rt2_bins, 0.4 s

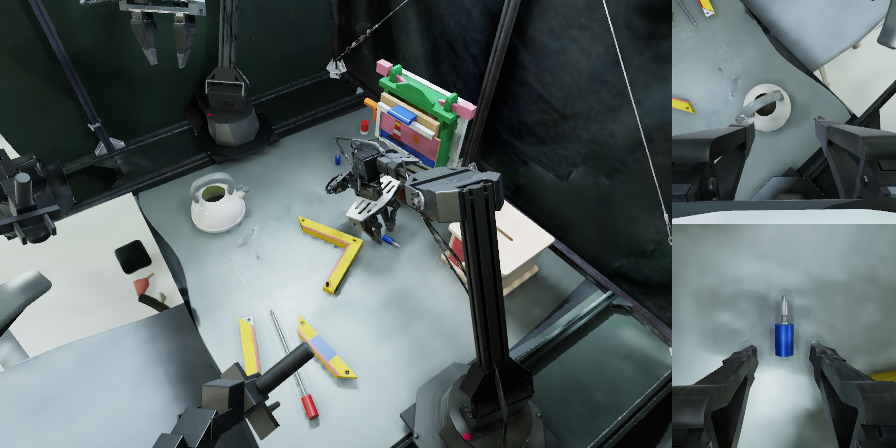R 125 -55 18, 8 -23 -97, -95 -32 0, 38. L -149 301 362, -33 -34 -88, -71 71 -1, 48. Camera -311 -529 794, 35 55 -76, 84 -55 -1

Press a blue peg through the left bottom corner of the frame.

0 129 130 129 130 128 127 101 128 128 128 128 128 128 59
